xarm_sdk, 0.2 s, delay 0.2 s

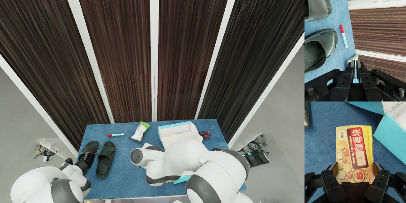R 396 33 109, 33 -16 -93, -45 -90 -1, 66. L 402 384 189, 86 -32 -40, 38 -10 92, 5. Camera -42 -16 1154, 69 3 -73, 3 -100 -2
right.set_servo_cartesian([396.1, 33.0, 109.0, -179.5, -21.4, -26.6])
right.set_gripper_position(663)
left.set_servo_cartesian([402.3, 384.4, 188.9, 113.4, 1.8, 70.7])
left.set_gripper_position(46)

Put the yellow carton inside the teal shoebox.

right.set_servo_cartesian([389.7, -12.6, 166.8, -179.9, -23.9, -31.1])
right.set_gripper_position(259)
left.set_servo_cartesian([419.9, 345.7, 218.3, 112.0, -2.8, 66.3])
left.set_gripper_position(1)
